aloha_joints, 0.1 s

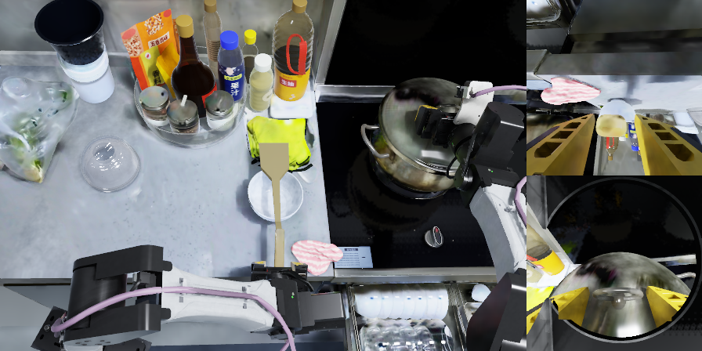R joints 6 124 101 -1 -9 -4, 625 -216 208, 88 25 -40, 27 -96 -1, 77. L joints -67 112 71 -42 -43 98, 246 16 64, 66 18 -73, -30 95 -4, 50. Camera 4 10 881, 46 11 -88, 32 -95 5
[-1.171, 1.949, 1.234, -0.733, -0.742, 1.703, 0.53, 0.106, 2.160, 1.754, -0.009, -0.157, -0.065, 0.82]

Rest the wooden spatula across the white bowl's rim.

[-1.173, 1.948, 1.236, -0.732, -0.753, 1.702, 0.53, 0.106, 2.159, 1.752, -0.017, -0.156, -0.064, 0.83]
